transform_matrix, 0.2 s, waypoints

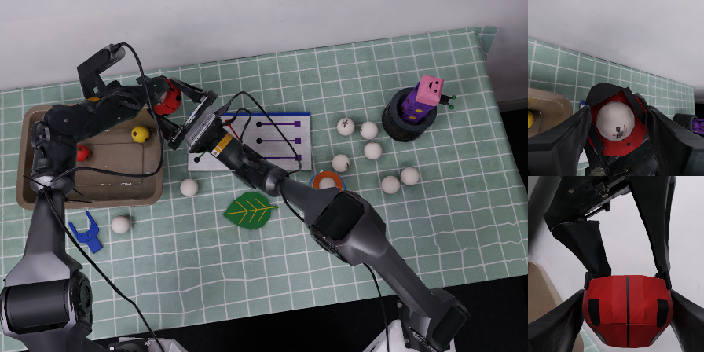R 499 153 180, 70 67 26, 51 -72 48, 70. L 503 171 212, 53 -52 -67, 0 -79 62, 56. Camera 123 6 1002, 22 -3 -97, -14 -99 0
right matrix: -0.505 0.510 0.697 0.499 0.201 -0.715 0.669 0.153 0.840 0.478 0.258 0.180; gripper: 0.070
left matrix: 0.848 -0.001 0.530 0.503 0.326 -0.787 -0.523 0.171 0.418 0.616 -0.667 0.212; gripper: 0.056

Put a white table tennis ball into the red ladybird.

right matrix: -0.509 0.506 0.696 0.494 0.215 -0.708 0.673 0.154 0.833 0.492 0.252 0.180; gripper: 0.059
left matrix: 0.843 0.012 0.537 0.497 0.335 -0.793 -0.509 0.199 0.420 0.609 -0.673 0.232
